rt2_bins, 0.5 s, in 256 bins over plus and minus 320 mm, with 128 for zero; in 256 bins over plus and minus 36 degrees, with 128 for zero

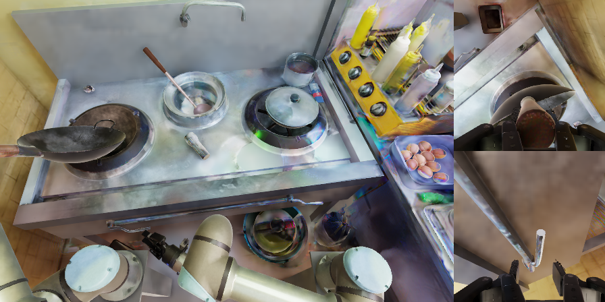R 153 344 -117, 51 86 -1, -35 20 -91, 44. L 236 631 419, 39 -1 -92, 49 85 20, 36. Camera -86 13 944, 53 0 -85, 0 -100 1

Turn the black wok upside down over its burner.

0 128 128 128 128 128 128 126 128 127 139 127 136 127 255
